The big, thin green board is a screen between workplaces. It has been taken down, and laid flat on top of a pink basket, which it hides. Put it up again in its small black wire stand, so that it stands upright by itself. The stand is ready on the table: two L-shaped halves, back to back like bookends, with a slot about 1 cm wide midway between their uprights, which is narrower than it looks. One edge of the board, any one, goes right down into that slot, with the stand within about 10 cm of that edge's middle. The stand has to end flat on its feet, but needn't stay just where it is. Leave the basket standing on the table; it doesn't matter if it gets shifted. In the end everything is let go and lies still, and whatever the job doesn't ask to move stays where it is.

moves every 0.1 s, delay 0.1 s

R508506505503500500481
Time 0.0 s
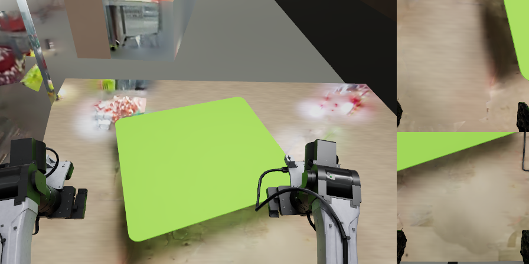C540 R562652361499589546600499504094 L424652356497589546600501505094

R517513510506501500481
R525519516509501501490
R527515521515499501500
R527510526519497500500
R517500523518495500500
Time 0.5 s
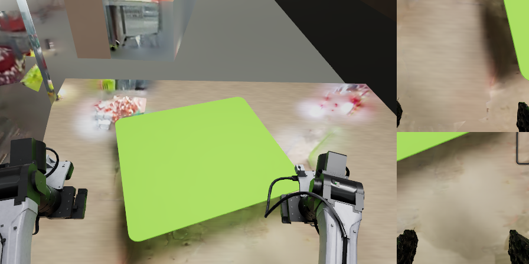C540 R572663362501589546600501498075 L424652356497589546600501505094

R517499525518494499500
R519500526519494499500
R525508526518496499500
R518502522516496499500
R518500525517495499500
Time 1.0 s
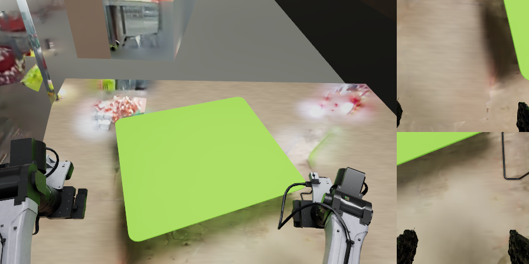C540 R582671368501582557600501497075 L424652356497589546600501505094

R522503528517495499500
R528511528516496500500
R521508524513496499500
R520508525514495499500
R522506527516495498500
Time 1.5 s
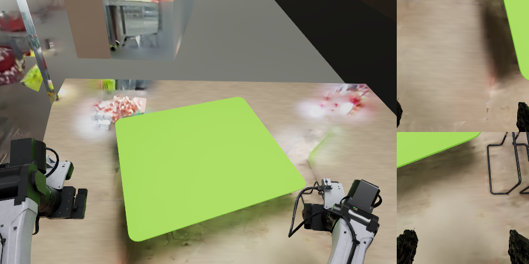C540 R592678373502575566600501496075 L424652356497589546600501505094

R528512529516496499500
R521508523513496499500
R520507524514496499500
R522506526516496498500
R528512528517496499500
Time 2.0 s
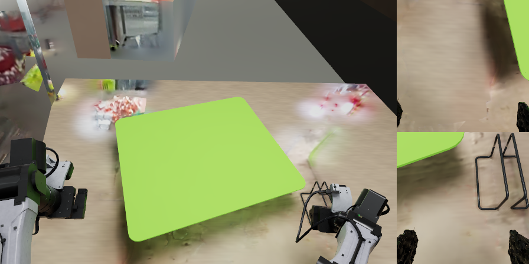C540 R602685379502567574600502496075 L424652356497589546600501505094

R521509522513496499500
R521507523514496498500
R522505525516496498500
R525510527516497498500
R520510521513497499500
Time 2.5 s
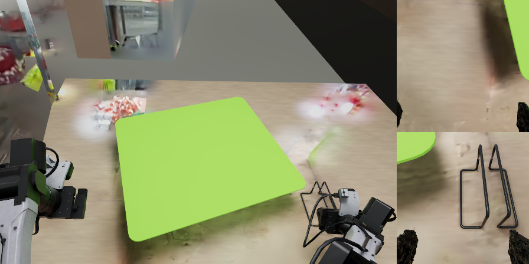C540 R613693386503559581600502496075 L424652356497589546600501505094

R515505519513497499500
R513499518513497499500
R513501517512498500500
R511503514510498501500
R508501512509498501500
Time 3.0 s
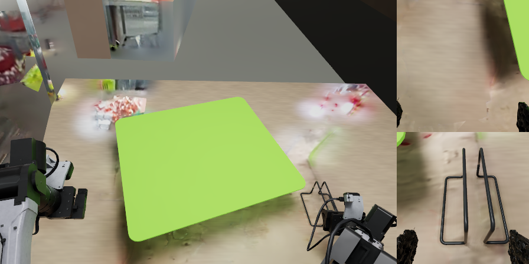C540 R620700391503551586600501495075 L424652356497589546600501505094

R507497511509497500500
R506496510508497500500
R505497509507498500500
R505498509507498500500
R506497510507498500500
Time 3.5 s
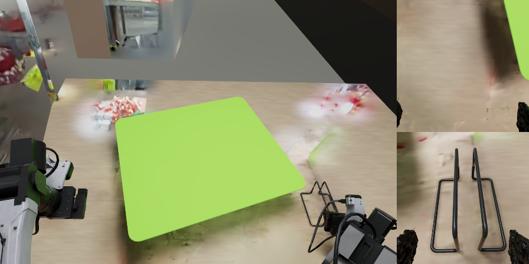C540 R622703393504548588600502495075 L424652356497589546600501505094

R505496508506498500500
R503494507506498500500
R502491506505497500500
R501491506505497500500
R501492505505497500500
